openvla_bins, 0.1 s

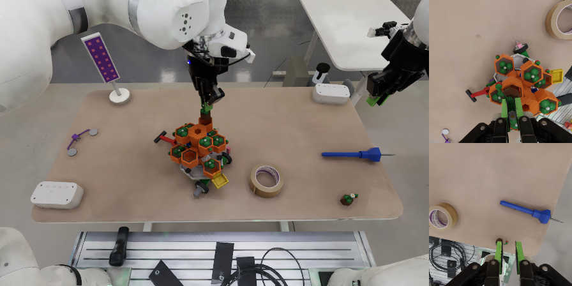R 426 -114 594, -1 56 83, 97 -19 13, 21. L -21 -104 611, 1 57 82, 53 69 -49, 12. Camera 721, -2 -56 -83

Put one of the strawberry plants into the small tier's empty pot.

128 128 128 128 128 128 64 127 130 129 128 128 128 0
